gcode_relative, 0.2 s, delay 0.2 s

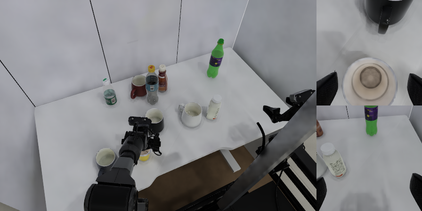R 99 -314 256, 87 -1 -49, -2 -100 -2, 100. L 220 186 112, 36 -20 -91, -47 -88 1, 83. Camera -176 293 921, 54 -24 -81, -40 -92 0

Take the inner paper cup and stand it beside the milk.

T2 G91 G1 X-0.2 Y-0.3 Z-2.8 A0.0 B0.0 C0.0 S84.2
